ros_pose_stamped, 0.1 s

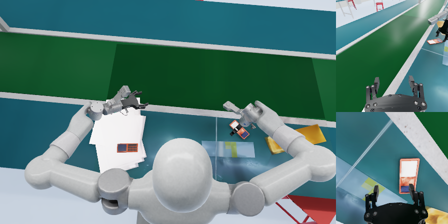R 393 -346 75, 1 1 -100, 70 -71 0, 70. L 484 196 225, 50 -78 -38, -84 -54 0, 69. Camera -30 51 1308, 38 0 -92, 5 -100 2
right_pose: {position: {x: 0.3930, y: -0.3458, z: 0.0750}, orientation: {x: -0.926, y: -0.378, z: -0.006, w: 0.004}}
right_gripper: {position: 0.0695}
left_pose: {position: {x: 0.4843, y: 0.1958, z: 0.2250}, orientation: {x: 0.729, y: -0.396, z: 0.490, w: 0.266}}
left_gripper: {position: 0.0694}

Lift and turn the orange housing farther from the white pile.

right_pose: {position: {x: 0.3958, y: -0.3593, z: 0.0715}, orientation: {x: -0.927, y: -0.375, z: -0.006, w: -0.001}}
right_gripper: {position: 0.0702}
left_pose: {position: {x: 0.4843, y: 0.1959, z: 0.2250}, orientation: {x: 0.729, y: -0.396, z: 0.490, w: 0.266}}
left_gripper: {position: 0.0706}
